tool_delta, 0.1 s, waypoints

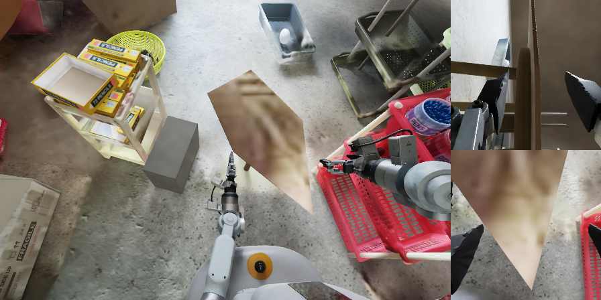R 395 623 275, -12 83 54, 98 1 20, 92. L 97 902 393, 5 0 100, 0 -100 0, 52. Camera 1198, 7 90 42, 100 -8 0

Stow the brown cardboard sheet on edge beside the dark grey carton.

L501500506500500501495
